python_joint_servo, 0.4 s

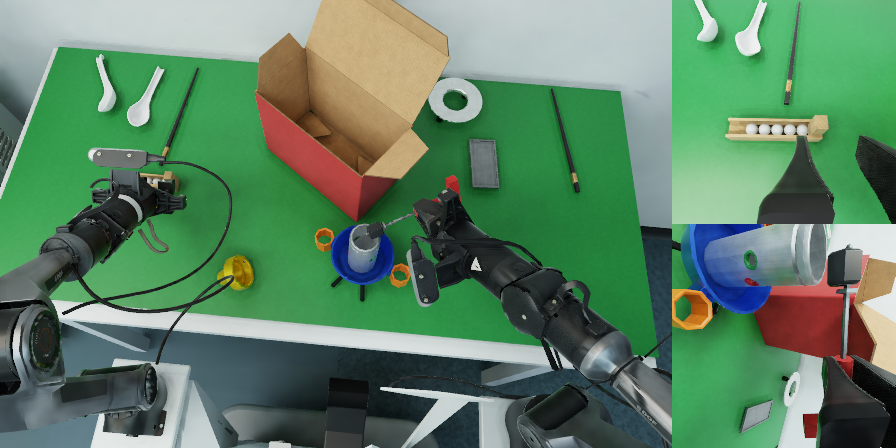R joints 35 64 -31 13 2 -103, 270 -111 192, 71 49 -51, 41 29 86, 14. L joints 10 84 -28 48 -10 -42, 339 332 81, 71 -1 -71, -2 -100 -1, 43. Camera -30 1 861, 38 2 -93, 7 -100 0
right.servo_j([0.616, 1.118, -0.544, 0.222, 0.030, -1.791])
right.gripper.move(0.014)
left.servo_j([0.178, 1.465, -0.491, 0.842, -0.177, -0.729])
left.gripper.move(0.043)

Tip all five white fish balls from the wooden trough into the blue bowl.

right.servo_j([0.644, 1.146, -0.626, -0.138, 0.058, -1.751])
right.gripper.move(0.000)
left.gripper.move(0.042)
